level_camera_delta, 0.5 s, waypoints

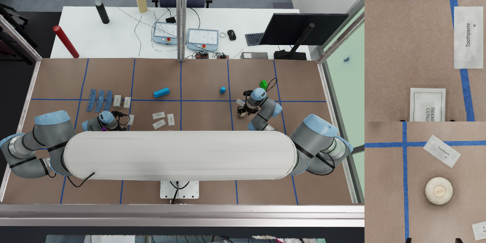R 459 1424 589, 0 100 0, 100 0 -4, 58. L -453 1546 489, 1 100 0, 99 0 -17, 59. Camera 1564, 1 94 35, 100 -1 0

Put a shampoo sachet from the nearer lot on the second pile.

R500500500500500500499 L500508499500501500499
